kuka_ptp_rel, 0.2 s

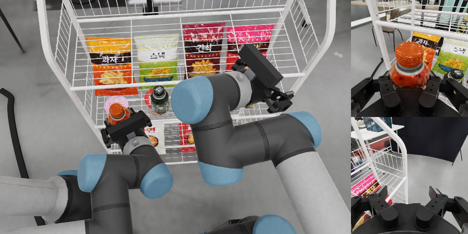R joints -170 -121 126 -123 -146 57, 333 -259 663, 40 -77 -50, -88 -47 0, 85. L joints -264 -124 142 -76 -34 -127, 354 139 473, 80 38 -47, 43 -90 0, 60. Camera -13 -1 1238, 42 -3 -91, -7 -100 0

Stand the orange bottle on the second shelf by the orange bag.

R: PTP_REL {A1 0.10, A2 1.65, A3 -8.38, A4 11.14, A5 -0.94, A6 5.13}
R: GRIP(85.0)
L: PTP_REL {A1 4.47, A2 8.31, A3 4.58, A4 -17.35, A5 2.13, A6 7.69}
L: GRIP(20.7)
